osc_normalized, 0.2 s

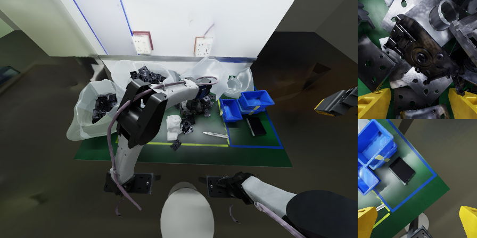R 181 -434 301, 37 -28 -89, -63 -77 -2, 94. L 387 -48 18, 24 5 -97, 20 -98 0, 66. Camera 43 -1 536, 48 3 -88, 4 -100 -1

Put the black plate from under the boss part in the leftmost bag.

[0.000, 0.000, 0.000, 0.000, 0.000, 0.000, -1.00, -0.006, -0.002, -0.002, 0.000, 0.000, 0.000, -0.41]
